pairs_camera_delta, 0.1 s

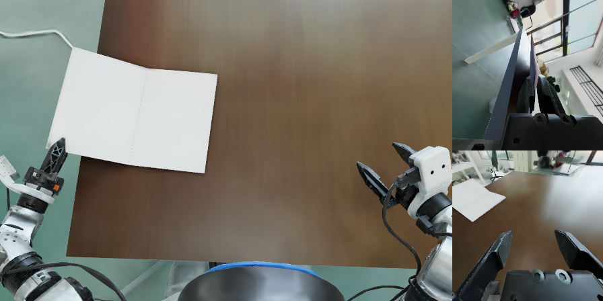R 254 11 611, -42 -64 65, 90 -41 18, 68. L -306 -12 693, 29 -89 36, 39 -23 -89, 4. Camera 713, 0 -29 -96

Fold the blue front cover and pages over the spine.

R: position x=+55 y=+28 z=-30 rotation rx=+3.9 ry=+2.7 rz=+5.2 grip=+15 | L: position x=+6 y=-3 z=-12 rotation rx=+0.2 ry=-5.1 rz=+2.9 grip=-4
